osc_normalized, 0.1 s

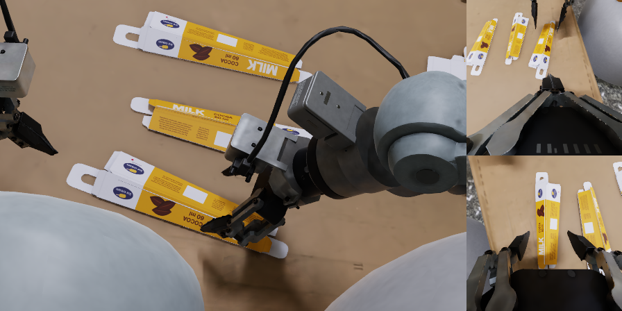R 372 87 40, 13 49 -86, 97 -26 0, 72. L 379 272 85, -4 -66 -75, -100 5 0, 0. Camera -50 191 844, 51 -12 -85, 7 -98 18

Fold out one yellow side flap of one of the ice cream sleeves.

[0.000, 0.000, -0.030, -0.002, -0.003, 0.004, -0.56, 0.000, 0.000, 0.000, 0.000, 0.000, 0.000, 1.00]
